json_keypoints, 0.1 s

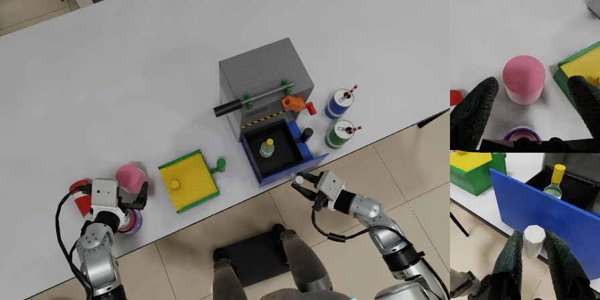R 271 -143 71, 71 57 -42, 63 -78 1, 21. L 387 249 117, 71 -33 -62, -41 -91 1, 74. Camera 175 81 869, 28 -10 -96, -33 -94 0
{"right": {"points": [186.2, -211.5, 121.0, 258.4, -127.4, 70.6, 284.2, -159.2, 71.2]}, "left": {"points": [301.5, 287.8, 191.8, 367.9, 205.9, 117.7, 406.4, 291.6, 117.0]}}

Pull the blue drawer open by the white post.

{"right": {"points": [175.1, -211.7, 121.0, 252.6, -134.5, 70.8, 265.4, -149.8, 70.9]}, "left": {"points": [301.4, 287.7, 191.8, 367.9, 205.9, 117.7, 406.3, 291.7, 117.0]}}
